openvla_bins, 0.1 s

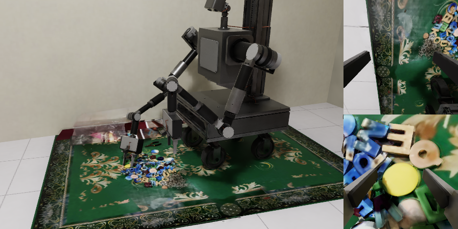R -268 301 1864, -18 98 -9, -78 -8 63, 59. L 1 149 1421, 0 93 36, -30 -34 89, 82. Camera 945, 0 -94 -34

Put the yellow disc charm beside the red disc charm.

128 129 128 128 128 128 180 128 128 128 128 128 128 255
